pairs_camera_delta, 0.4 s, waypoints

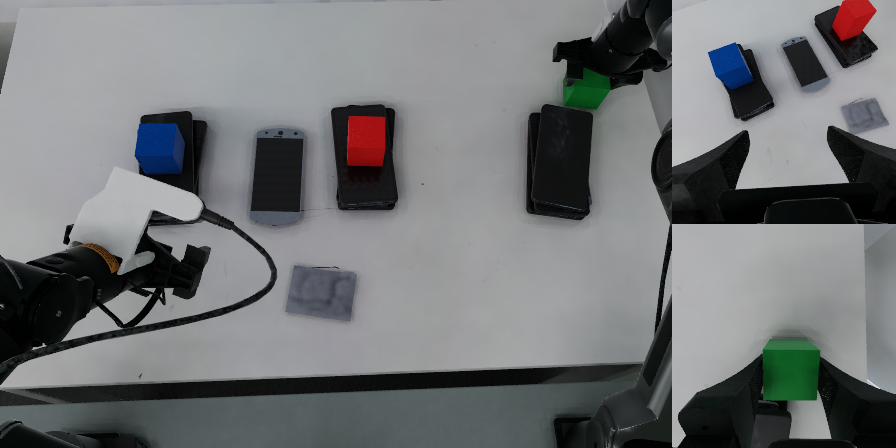R 372 -211 848, 3 20 98, 99 11 -6, 55. L -194 23 654, 19 -16 97, 94 33 -13, 93. Camera 728, 1 -40 -92

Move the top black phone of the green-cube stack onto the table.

R: position x=+1 y=+2 z=-3 rotation rx=-0.3 ry=-0.4 rz=+0.2 grip=+13 | L: position x=+0 y=+0 z=+0 grip=+1
